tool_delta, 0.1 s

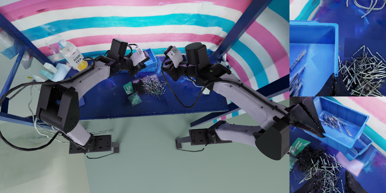R 95 602 354, -62 63 47, 61 1 79, 28. L -4 660 388, 72 64 28, 37 -1 -93, 2. Camera 798, 0 95 32, 100 0 0

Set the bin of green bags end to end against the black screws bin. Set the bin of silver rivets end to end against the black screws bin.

R485521478488499509501 L519504536495495506498
